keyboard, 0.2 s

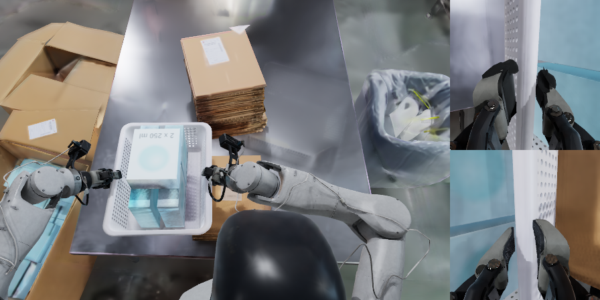R -42 935 404, -59 70 40, 75 66 -5, 17. L -329 936 393, 49 75 44, 80 -59 12, 17. Camera 1225, 2 89 46, 100 -2 0

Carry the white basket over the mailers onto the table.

R> d25 f1 s1 x17 L> d25 x17
